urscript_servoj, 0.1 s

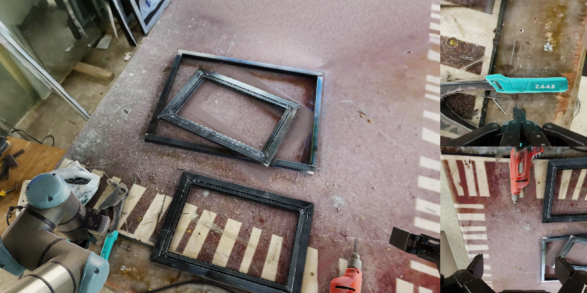R joints 45 -126 110 -96 -70 -41, 379 -319 428, 48 1 -88, -2 100 0, 87. L joints 86 -106 150 -134 -90 -103, 270 376 43, 0 0 -100, -98 -18 0, 0. Camera 87 -64 1011, 51 19 -84, 34 -94 0
servoj([0.7830, -2.1993, 1.9210, -1.6684, -1.2200, -0.7191]) # right
rq_move(1) # right
servoj([1.5071, -1.8568, 2.6217, -2.3456, -1.5725, -1.8042]) # left
rq_move(254) # left

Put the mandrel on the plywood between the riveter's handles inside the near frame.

servoj([1.4461, -1.8841, 2.6011, -2.2977, -1.5723, -1.8646]) # left
rq_move(255) # left
